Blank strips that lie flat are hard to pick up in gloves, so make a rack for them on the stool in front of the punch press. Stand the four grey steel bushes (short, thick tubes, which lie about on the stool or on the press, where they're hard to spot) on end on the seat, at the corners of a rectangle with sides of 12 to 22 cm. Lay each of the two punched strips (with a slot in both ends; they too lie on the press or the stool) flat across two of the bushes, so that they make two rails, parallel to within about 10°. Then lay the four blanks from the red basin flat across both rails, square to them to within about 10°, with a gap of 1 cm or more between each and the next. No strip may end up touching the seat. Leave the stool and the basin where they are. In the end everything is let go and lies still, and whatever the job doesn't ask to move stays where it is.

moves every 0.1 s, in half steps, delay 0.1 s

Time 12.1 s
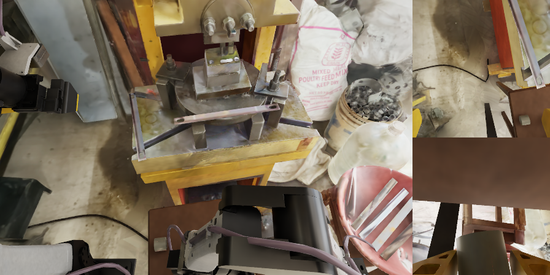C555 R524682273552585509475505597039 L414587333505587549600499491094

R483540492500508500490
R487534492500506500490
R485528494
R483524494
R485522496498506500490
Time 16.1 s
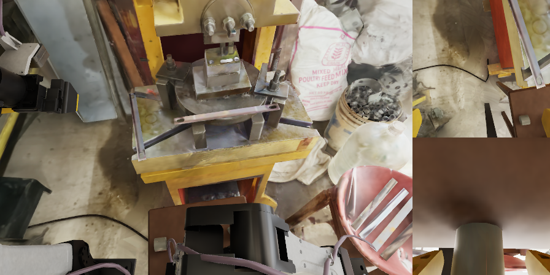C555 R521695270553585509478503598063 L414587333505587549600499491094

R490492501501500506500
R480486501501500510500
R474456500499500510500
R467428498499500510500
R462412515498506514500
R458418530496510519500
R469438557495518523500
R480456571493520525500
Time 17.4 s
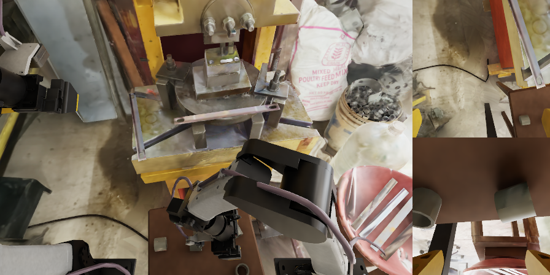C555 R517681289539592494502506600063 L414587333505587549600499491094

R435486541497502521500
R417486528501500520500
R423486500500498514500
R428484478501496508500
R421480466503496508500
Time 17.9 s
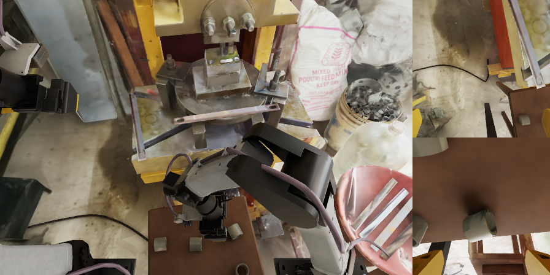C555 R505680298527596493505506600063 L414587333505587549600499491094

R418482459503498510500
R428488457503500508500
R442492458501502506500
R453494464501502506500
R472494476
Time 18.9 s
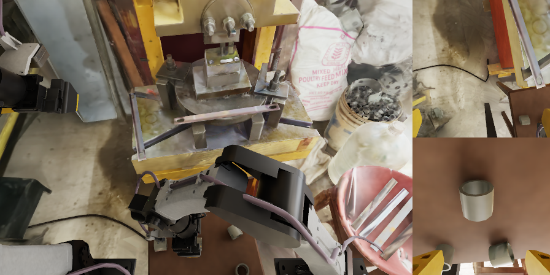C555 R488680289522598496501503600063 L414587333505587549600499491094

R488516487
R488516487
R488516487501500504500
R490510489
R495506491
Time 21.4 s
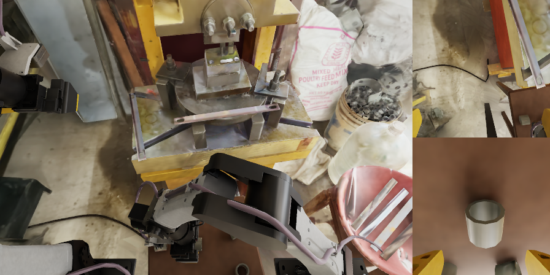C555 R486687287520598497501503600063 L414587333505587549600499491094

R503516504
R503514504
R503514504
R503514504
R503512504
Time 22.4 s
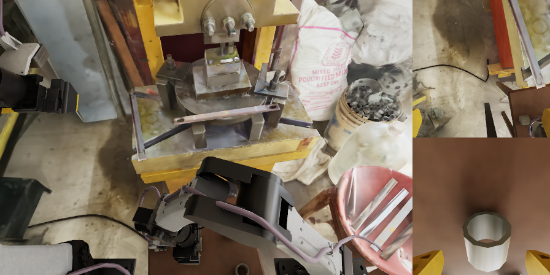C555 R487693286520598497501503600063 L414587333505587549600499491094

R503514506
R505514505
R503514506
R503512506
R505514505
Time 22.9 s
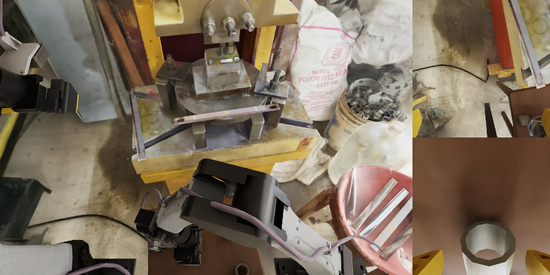C555 R487696286520598497501503600063 L414587333505587549600499491094

R503514506
R503512506
R503508506
R501502506
R499500506
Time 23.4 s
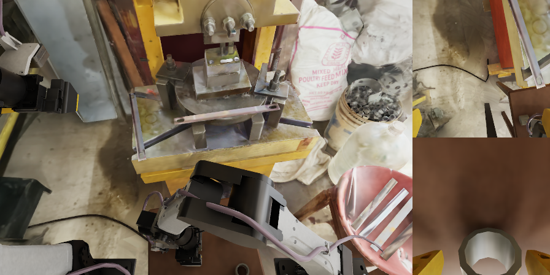C555 R487698286520598497501503600063 L414587333505587549600499491094

R499500506
R499500506
R499500506
R499500506
hold
hold
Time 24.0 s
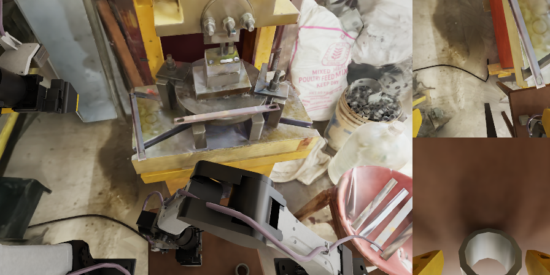C555 R487698286520598497500503600063 L414587333505587549600499491094

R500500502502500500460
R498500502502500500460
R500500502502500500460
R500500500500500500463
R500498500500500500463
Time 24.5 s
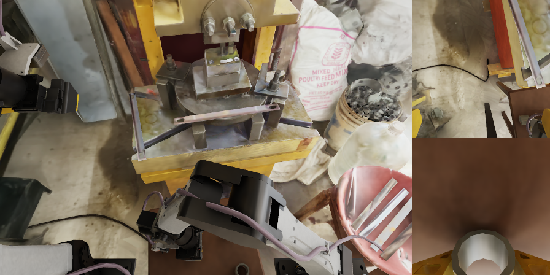C555 R487698287520598497500503600038 L414587333505587549600499491094

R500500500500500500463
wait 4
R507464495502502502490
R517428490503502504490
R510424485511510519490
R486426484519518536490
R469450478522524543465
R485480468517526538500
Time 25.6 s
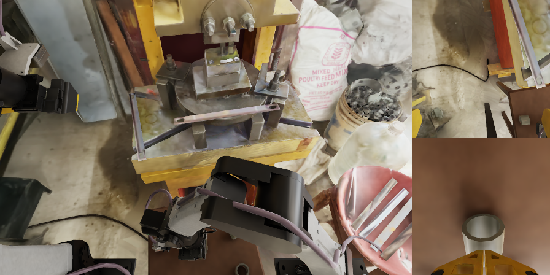C555 R487689284505600503505497600000 L414587333505587549600499491094

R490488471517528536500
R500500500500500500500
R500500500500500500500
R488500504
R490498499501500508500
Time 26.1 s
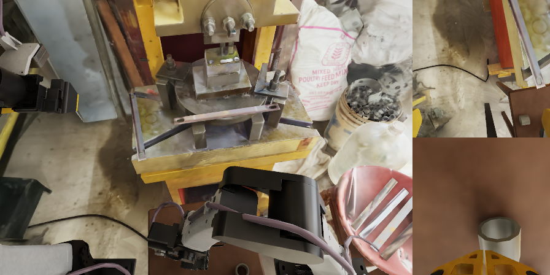C555 R487691282498600507511493599000 L414587333505587549600499491094

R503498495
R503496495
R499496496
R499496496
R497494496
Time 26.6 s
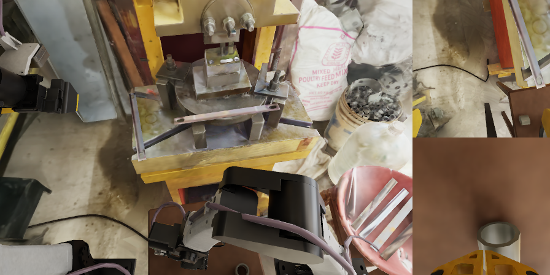C555 R487692282497600507511493599000 L414587333505587549600499491094

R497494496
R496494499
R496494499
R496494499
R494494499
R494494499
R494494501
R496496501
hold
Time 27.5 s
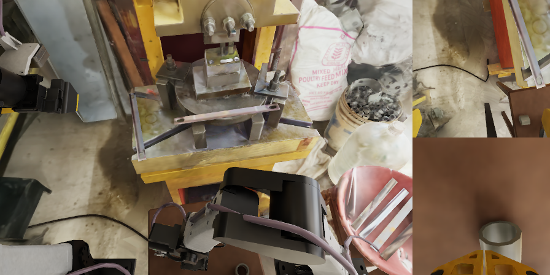C555 R487691282497600507510493599000 L414587333505587549600499491094

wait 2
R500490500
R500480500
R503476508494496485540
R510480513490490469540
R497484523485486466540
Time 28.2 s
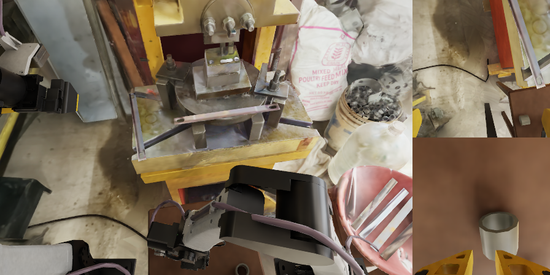C555 R489688281502600505509494599027 L414587333505587549600499491094

R492496529483482464525
R503510522486486470515
R504516514489488479500
R503516508492492489500
R503516506495494493500
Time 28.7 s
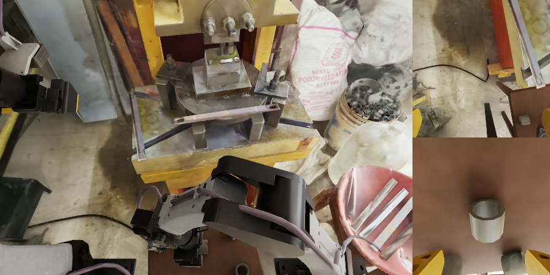C555 R488684284519598499502501600063 L414587333505587549600499491094

R507516505497496492500
R507516505497498492500
R507516505497498492500
R507514505497500492500
R505508503
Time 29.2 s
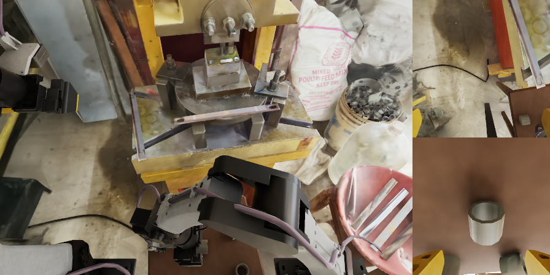C555 R489685285521598498500502600063 L414587333505587549600499491094

hold
hold
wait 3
R504506499
R506512501
R506514501
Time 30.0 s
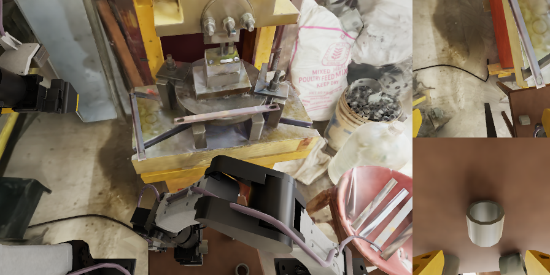C555 R489686285523597497501503600063 L414587333505587549600499491094

R510516501
R510520499
R510518499
R516522496
R518524496
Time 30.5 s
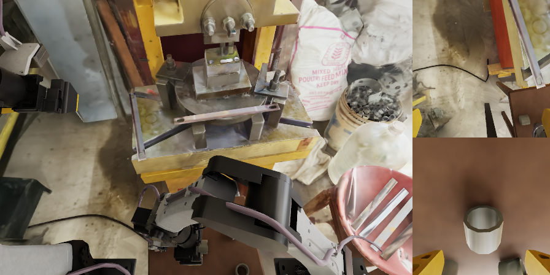C555 R489688285522597497501503600063 L414587333505587549600499491094

R518522496
R520522495
R518524498
R518522498
R520522497
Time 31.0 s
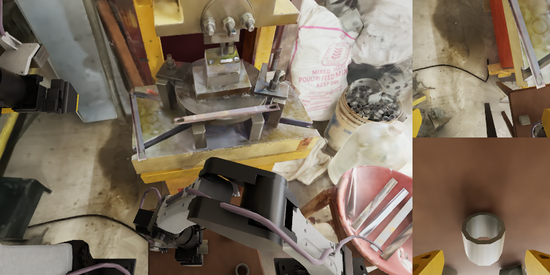C555 R489691285522598497501503600063 L414587333505587549600499491094

R520524495
R520522495
R520522495
R520522495
R518522496
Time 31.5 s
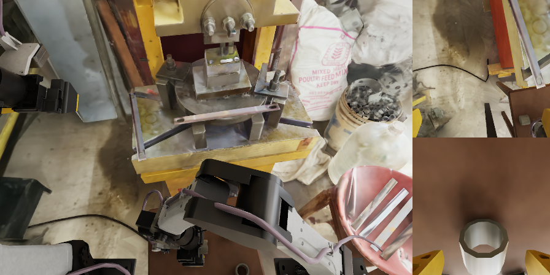C555 R489694285522597497501503600063 L414587333505587549600499491094

R520522495
R520524495
R520520497
R520516495
R518510498
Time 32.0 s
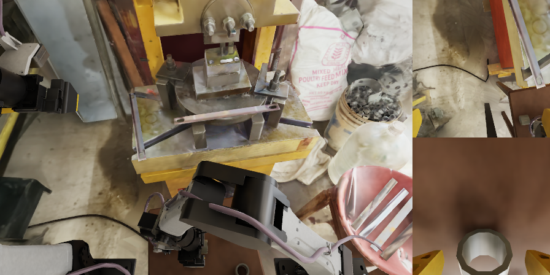C555 R490697285522597497501503600063 L414587333505587549600499491094

R516508496
R516508496
R516508496
R512506496
R506504499
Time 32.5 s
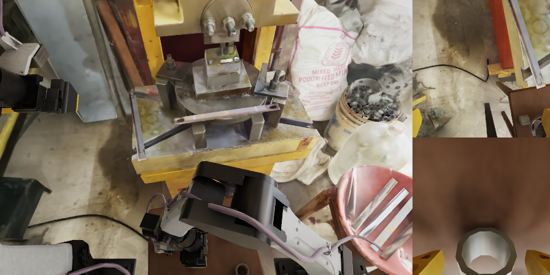C555 R492698285523597497501503600063 L414587333505587549600499491094

hold
hold
R502500500500500500460
R500500500500500500460
R500500500500500500460
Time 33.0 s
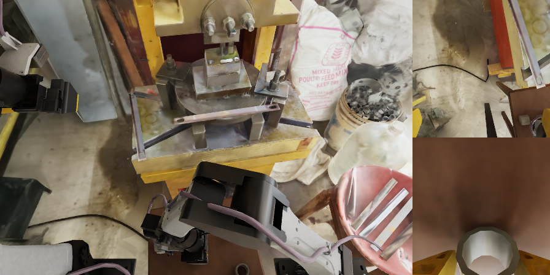C555 R492698285523597497501503600040 L414587333505587549600499491094

R500500498500500500464
R500498498500500500464
R500498500500500500464
R500500500
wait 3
R488486504501502506490
R476472505502502512490
R476444505501500510490
R478414505503500510490
R468400504509506519490
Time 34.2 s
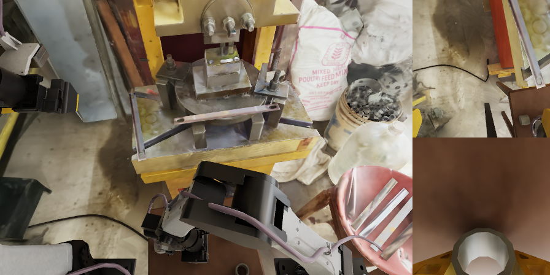C555 R493696285524597497501503600037 L414587333505587549600499491094

R456406504514512530490
R459444498519520536490
R462482491522524539490
R468502484522528539490
R475504483521530537490
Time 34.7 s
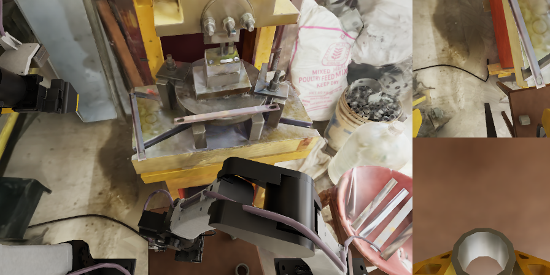C555 R486688284503600503509497600037 L414587333505587549600499491094

R474494485524532539490
R470486486526534541490
R472480486526534543490
R472476486528534543490
R478472485526534543490
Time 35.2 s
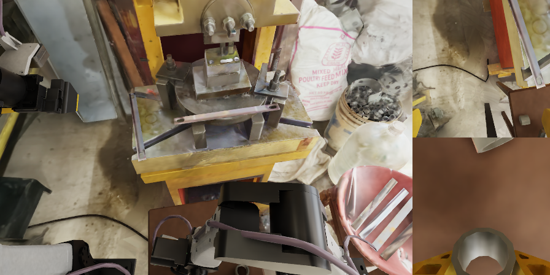C555 R481693279480596517525488596037 L414587333505587549600499491094

R478468487527536547490
R482464488525536549490
R487462492523536549490
R493464493523536547490
R499466496523536547490
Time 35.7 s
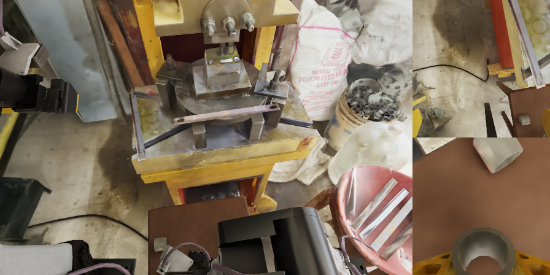C555 R477691273456583533543487589037 L414587333505587549600499491094

R504470497522536545490
R510474499524536543490
R512474500524536545490
R512472498525536549490
R516484500523534549490
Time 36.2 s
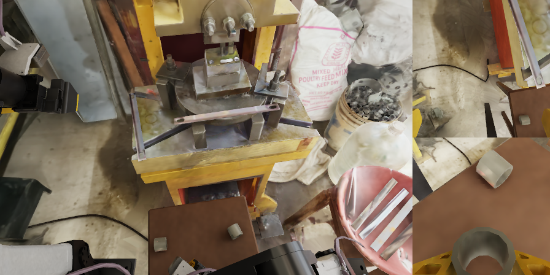C555 R476687268440564549558492581037 L414587333505587549600499491094

R518494500523534549490
R517494508517528536490
R508496513514522526490
R491492509507516523490
R491500505506512515490
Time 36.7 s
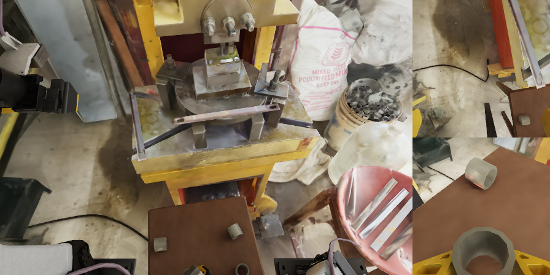C555 R479689268436546561568497573037 L414587333505587549600499491094

R492502503506508513490
R490500499504508514490
R492502499504506512490
R492502497504506512490
R492500497504506512490
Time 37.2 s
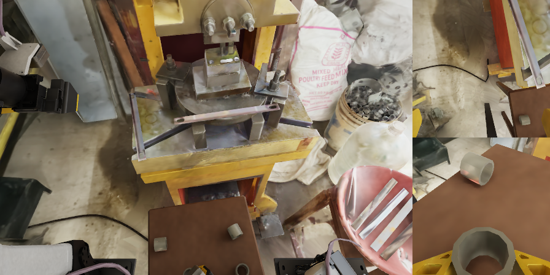C555 R479693268436544563569498572037 L414587333505587549600499491094

R490494499504506512490
R490488499504506512490
R490486499504506512490
R490486499503506510490
R490486499503506510490
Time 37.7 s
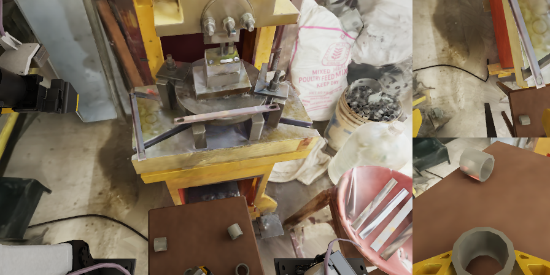C555 R479694268436544563569498572037 L414587333505587549600499491094

R490486499503506510490
R494488499503504508490
R498492500503504506490
R498494500
hold
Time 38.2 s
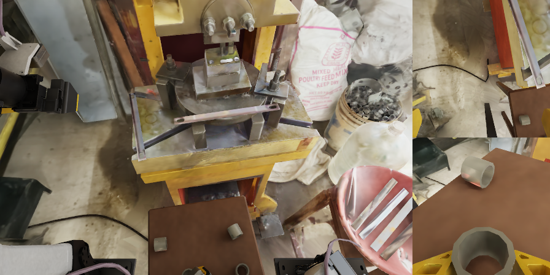C555 R478693268436540565571500570037 L414587333505587549600499491094

hold
hold
hold
R500506498
R500512498
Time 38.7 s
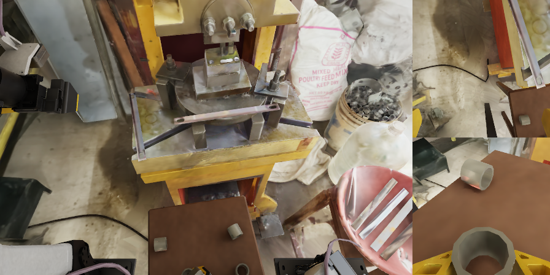C555 R478692268436539566572500570037 L414587333505587549600499491094

R502516500
R504520501
R502520500
R500518498
R500512500
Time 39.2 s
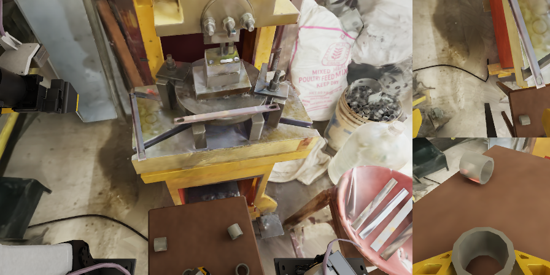C555 R478695268436540566571499570037 L414587333505587549600499491094

R500506500
hold
hold
R500502500500498500528
R500502500500498500528
R502504502500498498523
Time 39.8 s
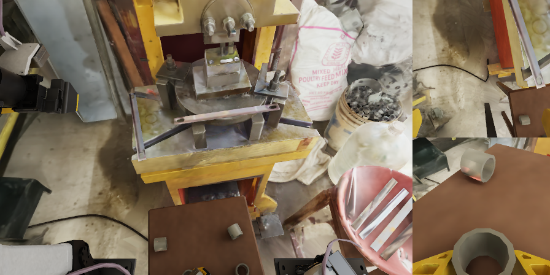C555 R478696268435539565571501570051 L414587333505587549600499491094

R504504501
R502504502
R502502502
R513476490
R522450481
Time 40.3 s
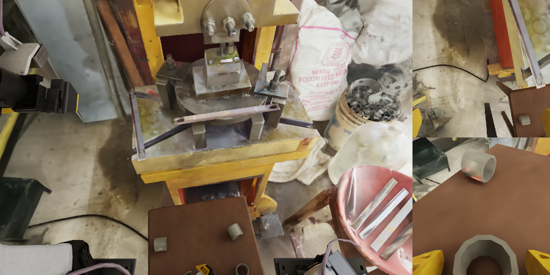C555 R478696268436540565571499570063 L414587333505587549600499491094

R504424481493494495500
R474406485486490500500
R448424505485476496500
R439452525490464485500
R436478537497450476500
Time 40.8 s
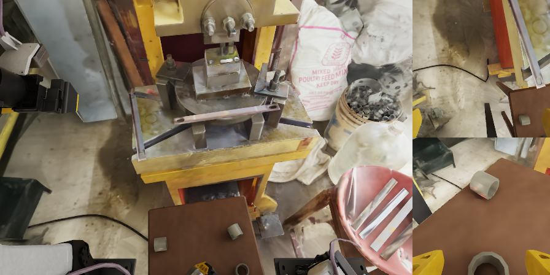C555 R477684268434545560567499575063 L414587333505587549600499491094

R434486531498440474500
R433486523497432480500
R432486517496428486500
R446484518497426492500
R454480514495424497500
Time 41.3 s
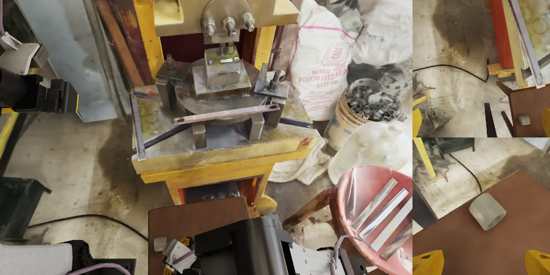C555 R468684280428557540544494589063 L414587333505587549600499491094

R472474514496424503500
R486468514495424507500
R499466508496424513500
R508466501495426519500
R506470485494438517500
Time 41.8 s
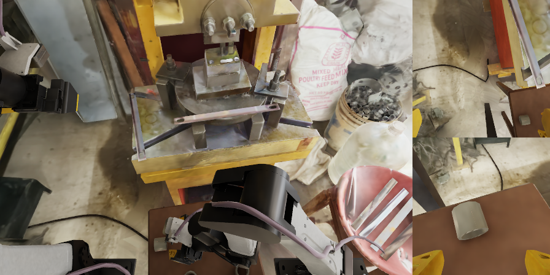C555 R468685290421560511512498599063 L414587333505587549600499491094

R494484471496452515500
R481494466498466512500
R476502473497476510500
R475506483497484508500
R476504487497488506500
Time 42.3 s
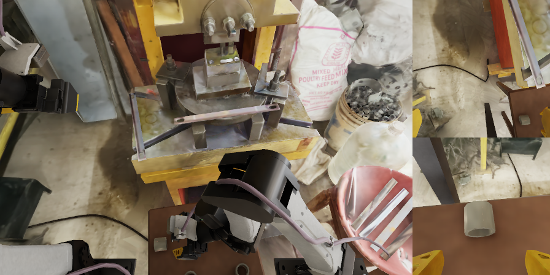C555 R468685289417556494492499600063 L414587333505587549600499491094

R476502489497488506500
R478502489497488506500
R478504489495488507500
R482500488495490507500
R484494488497492506500
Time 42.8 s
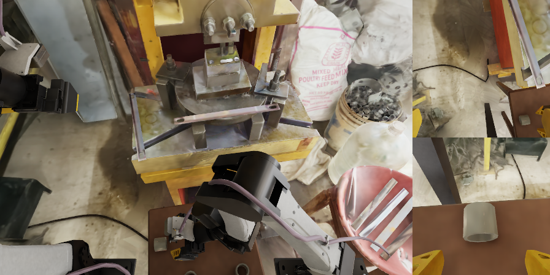C555 R465688289417555492490500599063 L414587333505587549600499491094

R486490490497492506500
R488490489497492506500
R488490489497492506500
R488490489497494506500
R491492491497494505500
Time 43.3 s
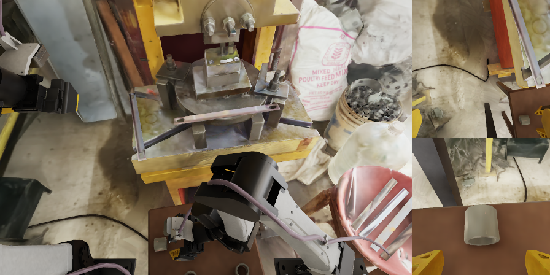C555 R465688288416554490488500599063 L414587333505587549600499491094

R495496493
R497498494
hold
hold
hold
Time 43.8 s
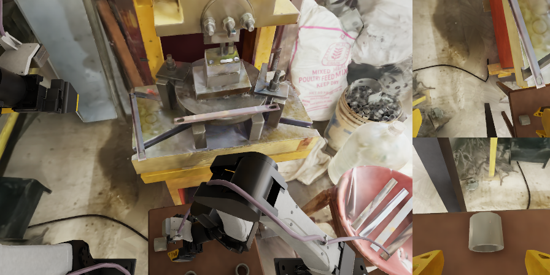C555 R463687287415552488486500599063 L414587333505587549600499491094

hold
R496506503
R494510503500498500500
R494512503
R496514501
R494516501
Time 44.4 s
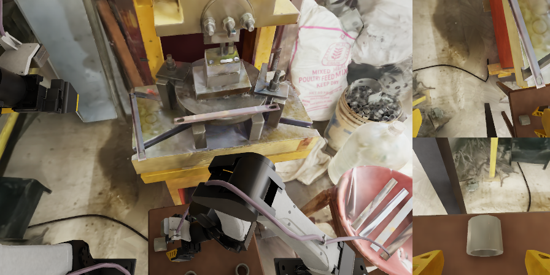C555 R462688287415551487485500599063 L414587333505587549600499491094

R496514499502498498500
R495514497
R494514499
R494514501
R494516501
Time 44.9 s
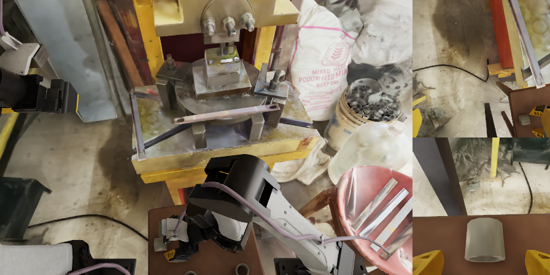C555 R460690287415551486484501599063 L414587333505587549600499491094

R494516499
R494514501
R494516501
R493514505
R495514505
